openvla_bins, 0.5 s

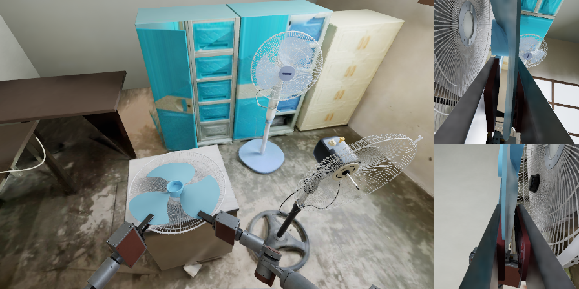R -63 286 837, -88 -33 34, 0 71 70, 6. L -259 289 806, 46 -56 69, -10 -80 -59, 8. Base. Camera 885, 0 -71 -70

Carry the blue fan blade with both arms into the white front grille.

127 128 128 129 127 127 59 127 129 130 128 128 128 0 128 128 128
